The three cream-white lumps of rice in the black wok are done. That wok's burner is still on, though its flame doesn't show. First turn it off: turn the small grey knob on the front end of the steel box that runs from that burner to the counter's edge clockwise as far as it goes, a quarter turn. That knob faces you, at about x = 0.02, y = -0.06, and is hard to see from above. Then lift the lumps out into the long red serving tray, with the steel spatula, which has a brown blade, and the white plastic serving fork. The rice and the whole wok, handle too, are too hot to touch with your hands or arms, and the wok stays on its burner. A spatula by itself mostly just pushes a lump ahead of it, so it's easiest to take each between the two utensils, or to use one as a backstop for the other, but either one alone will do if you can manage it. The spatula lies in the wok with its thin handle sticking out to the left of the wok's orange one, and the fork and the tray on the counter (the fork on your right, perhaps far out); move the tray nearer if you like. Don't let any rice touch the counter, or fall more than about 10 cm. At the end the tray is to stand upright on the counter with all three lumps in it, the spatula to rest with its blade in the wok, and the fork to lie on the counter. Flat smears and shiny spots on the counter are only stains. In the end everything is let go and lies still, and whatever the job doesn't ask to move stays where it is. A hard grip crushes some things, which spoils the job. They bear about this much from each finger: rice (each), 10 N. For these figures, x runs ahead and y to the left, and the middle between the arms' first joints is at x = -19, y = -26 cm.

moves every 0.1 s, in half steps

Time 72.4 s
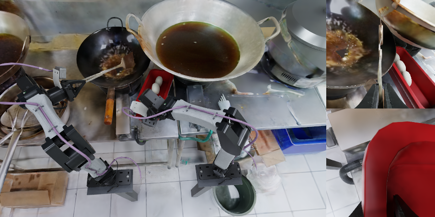C561 R476711354454586523525488596020 L415663376564526572575460448005

R543540479508480501490 L471498523472464465496
R545542479506478501490 L485500508468458458496
R546542483506478503490 L494492497469454454496
R544542483506476503490 L494482497471452454496
R534542482504476504490 L488480501473450453496
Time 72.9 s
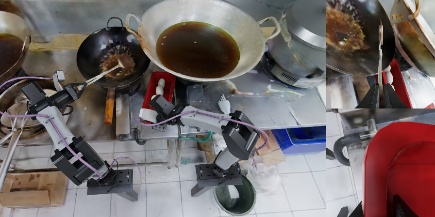C561 R485718353454586523516483597020 L416666375556526579568431475005

R524544483503478506490 L483486504471448450496
R514546485503480506490 L481490504469446450496
R510548487505484509490 L481488504469444452496
R503548490505486509490 L481492504471444454496
R501550494505488509490 L479498504471446456496
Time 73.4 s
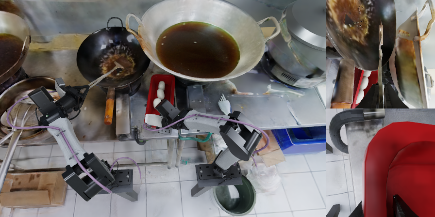C561 R490727352453585522507479597020 L419668372543529585540409511005

R499546494503490508490 L477516507474450461496
R497544492501492506490 L474532513478452467496
R495544487497492506490 L476548517483458476496
R498542486498494504490 L473550521488462485496
R498542486498494504490 L469532521498468496496
